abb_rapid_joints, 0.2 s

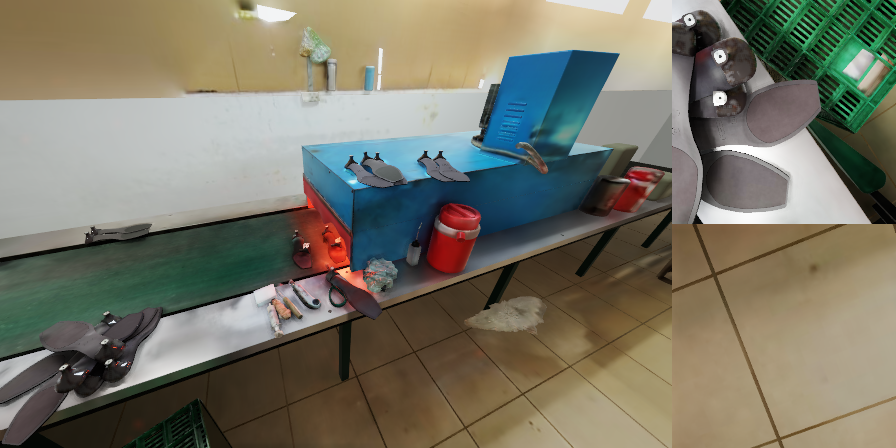R joints 116 -89 -70 -79 11 51 -7, 526 -414 -344, 35 2 -94, 1 -100 -2, 84. L joints 54 10 -112 -92 -107 109 77, 550 665 272, -9 -36 -93, -98 21 1, 84. Base. Head 0 31. Camera 330 -1 621, 86 1 -51, 0 -100 0
T_ROB_R: MoveAbsJ [116.4,-89.2,-69.5,-79.2,10.8,51.2,-6.9], vmax, fine, tool0;
T_ROB_R: g_MoveTo 84.0;
T_ROB_L: MoveAbsJ [53.9,9.7,-111.6,-92.1,-107.0,108.6,77.0], vmax, fine, tool0;
T_ROB_L: g_MoveTo 83.5;
Set_base [0.0,0.0,0.0];
Set_head [0.0,31.2];

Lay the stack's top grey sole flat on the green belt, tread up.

Set_base [10.0,-1.0,-0.5];
